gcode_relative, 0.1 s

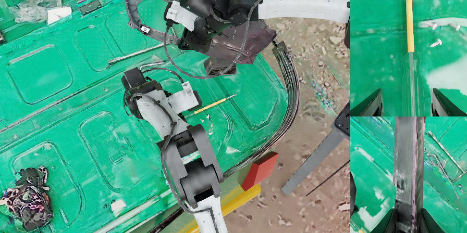R 460 -72 165, 48 21 -85, 40 -91 0, 24. L 377 43 13, -19 -51 -84, -91 42 -5, 45. Camera 68 428 1118, 26 -31 -91, -77 -64 0

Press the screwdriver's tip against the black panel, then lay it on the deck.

T1 G91 G1 X0.0 Y0.0 Z0.0 A0.0 B0.0 C0.0 S0.0
T2 G91 G1 X-0.1 Y0.3 Z0.8 A-0.2 B0.0 C-0.1 S44.3
